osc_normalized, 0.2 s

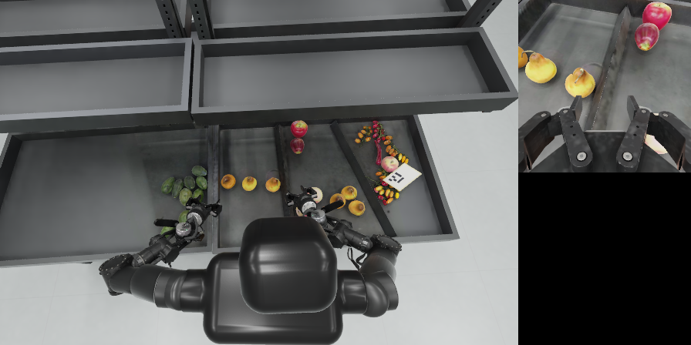R 415 -121 174, 70 24 -68, 33 -94 0, 63. L 364 269 187, 72 -18 -67, 24 97 -1, 87. Camera 23 24 1333, 38 2 -92, 2 -100 -1

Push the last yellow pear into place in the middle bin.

[-0.067, -0.152, 0.109, 0.015, -0.020, -0.066, -1.00, 0.000, 0.000, 0.000, 0.000, 0.000, 0.000, -1.00]
